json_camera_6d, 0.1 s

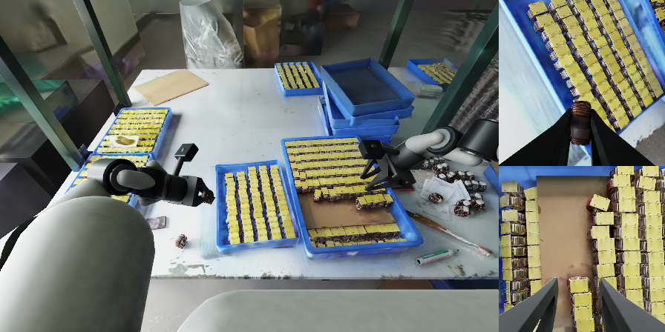R 302 41 628, -46 57 68, -1 -77 64, 35. L -111 74 632, 54 23 81, 83 3 -56, 15. Base. Camera 643, -1 -71 -71
{"right": {"position": [0.302, 0.041, 0.628], "rotation": [-0.888, -0.288, -0.359, -0.012, -0.766, 0.642], "gripper": 0.035}, "left": {"position": [-0.111, 0.074, 0.632], "rotation": [0.153, -0.973, 0.172, 0.825, 0.030, -0.564], "gripper": 0.015}, "base": [0.000, 0.000, 0.000]}

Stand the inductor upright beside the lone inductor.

{"right": {"position": [0.306, 0.047, 0.635], "rotation": [-0.924, -0.244, -0.294, -0.010, -0.754, 0.657], "gripper": 0.035}, "left": {"position": [-0.134, 0.084, 0.640], "rotation": [0.218, -0.961, 0.169, 0.855, 0.104, -0.509], "gripper": 0.009}, "base": [0.000, 0.000, 0.000]}
